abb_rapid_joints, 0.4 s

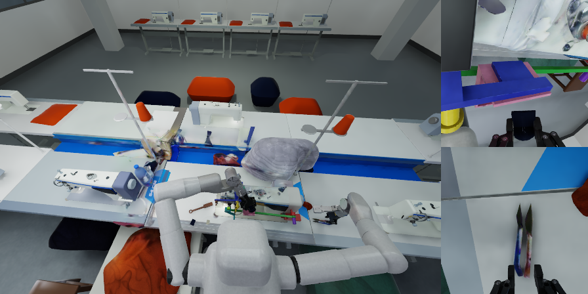R joints -37 101 -1 -72 17 -12 56, 282 -625 70, 0 0 -100, 99 -15 0, 25. L joints -112 20 106 -94 136 15 62, 285 -98 275, -32 -46 -83, 28 -88 38, 25. Camera -42 72 1210, 64 0 -77, -1 -100 -1
T_ROB_R: MoveAbsJ [-37.1,101.4,-1.2,-72.2,17.1,-12.2,56.2], vmax, fine, tool0;
T_ROB_R: g_MoveTo 24.6;
T_ROB_L: MoveAbsJ [-112.4,19.8,106.1,-93.7,136.2,14.9,61.6], vmax, fine, tool0;
T_ROB_L: g_MoveTo 24.7;

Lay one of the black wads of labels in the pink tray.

T_ROB_R: g_MoveTo 24.9;
T_ROB_L: MoveAbsJ [-117.5,15.0,110.4,-92.5,137.1,15.6,63.0], vmax, fine, tool0;
T_ROB_L: g_MoveTo 4.7;
